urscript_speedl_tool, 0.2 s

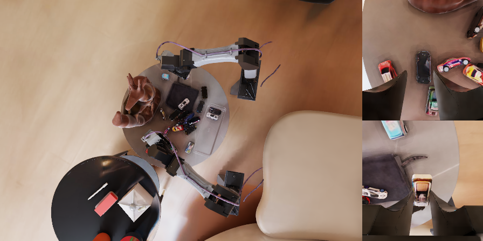R -1 1199 292, -17 98 11, 48 -1 88, 27. L -135 1221 -60, -47 74 49, 73 1 68, 44. Camera 1290, -1 100 4, 100 1 0

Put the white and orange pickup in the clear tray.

speedl(in_tool([-0.050, -0.042, -0.019, 0.09, -0.04, -0.71]), a=5) # right
rq_move(255) # right
speedl(in_tool([0.000, 0.000, 0.000, 0.00, 0.00, 0.00]), a=5) # left
rq_move(127) # left
